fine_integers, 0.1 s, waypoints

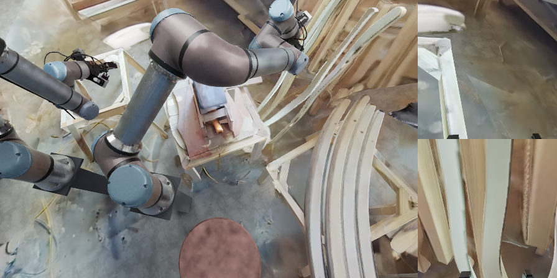R 780 -704 532, 35 -40 -85, -80 -59 -6, 47. L 567 208 521, 71 -6 -70, 20 -94 29, 63. Camera -30 -523 1264, 36 17 -92, 21 -97 -10
78024,-70378,53170,25260,-12993,7631,4692,56706,20810,52060,26940,4505,11140,6267

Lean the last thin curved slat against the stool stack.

78026,-70398,52965,25248,-12981,7638,4687,56763,20795,52065,26963,4329,11110,6291
